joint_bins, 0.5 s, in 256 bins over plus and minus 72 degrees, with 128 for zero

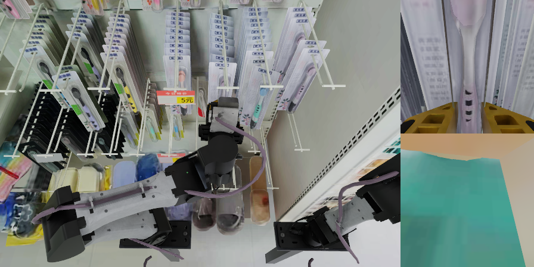R joints -65 91 94 -60 -47 -47, 270 -508 789, 83 -1 -56, -3 -100 -2, 94. L joints -66 55 39 15 -62 0, 245 43 812, 100 -6 0, -6 -100 -1, 18. Camera -151 80 1371, 49 2 -87, 1 -100 -2

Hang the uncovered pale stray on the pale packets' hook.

128 128 128 128 128 128 255 110 114 124 118 123 128 0
